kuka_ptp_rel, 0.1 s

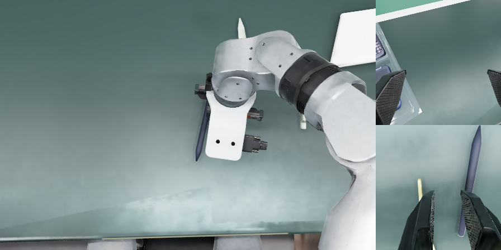R joints -96 -35 112 28 8 -43 57, 249 -81 39, -23 1 -97, 15 99 -3, 24. L joints 22 40 73 -47 -19 71 -80, 164 280 180, 75 -30 -59, -36 -93 2, 82. Camera 150 -5 707, 14 -3 -99, -1 -100 3

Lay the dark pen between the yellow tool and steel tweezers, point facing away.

R: PTP_REL {A1 0.21, A2 1.16, A3 -0.13, A4 1.19, A5 1.12, A6 -0.09, A7 0.94}
R: GRIP(23.7)
